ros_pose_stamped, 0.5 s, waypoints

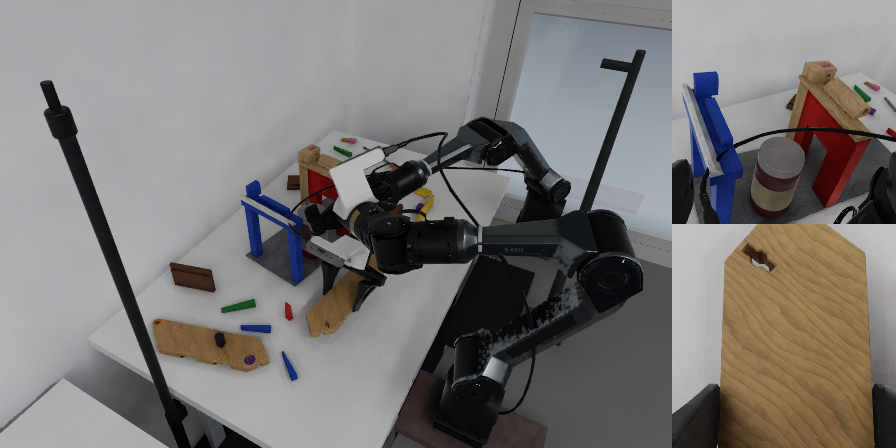R 286 204 50, 7 50 -86, 99 -13 0, 67. L 307 201 293, 75 -59 -28, -56 -80 21, 88. Camera -27 787 775, 38 -68 -63, -87 -49 0
right_pose: {position: {x: 0.2858, y: 0.2040, z: 0.0498}, orientation: {x: -0.726, y: -0.636, z: -0.198, w: 0.172}}
right_gripper: {position: 0.0667}
left_pose: {position: {x: 0.3073, y: 0.2005, z: 0.2926}, orientation: {x: 0.781, y: -0.178, z: 0.540, w: 0.258}}
left_gripper: {position: 0.0880}

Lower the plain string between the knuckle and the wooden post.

right_pose: {position: {x: 0.1176, y: 0.1084, z: 0.1191}, orientation: {x: -0.813, y: -0.535, z: -0.003, w: 0.231}}
right_gripper: {position: 0.0251}
left_pose: {position: {x: 0.3074, y: 0.2005, z: 0.2927}, orientation: {x: 0.781, y: -0.177, z: 0.540, w: 0.258}}
